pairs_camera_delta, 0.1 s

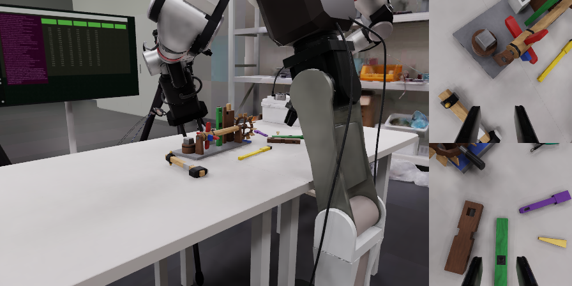R 307 -84 1394, -42 89 20, -2 -23 97, 40. L -68 -39 1037, 22 78 59, 94 -32 7, 39. Camera 316, 0 -97 -24

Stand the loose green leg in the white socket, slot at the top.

R: position x=+24 y=+3 z=+3 rotation rx=+0.0 ry=-0.3 rz=+5.6 grip=+1 | L: position x=+1 y=+2 z=-5 rotation rx=-5.6 ry=-5.9 rz=-0.6 grip=+1
